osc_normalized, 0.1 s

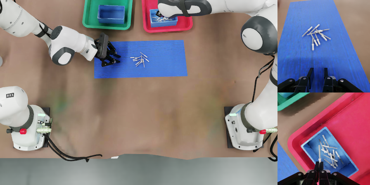R 524 -132 98, 0 2 -100, 85 -52 -1, 4. L 313 104 17, -7 -69 -72, -99 11 0, 24. Camera -158 -23 1257, 23 1 -97, 0 -100 -1

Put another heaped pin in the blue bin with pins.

[0.005, -0.002, -0.040, -0.002, -0.001, 0.010, 0.99, 0.000, 0.000, 0.000, 0.000, 0.000, 0.000, 0.44]
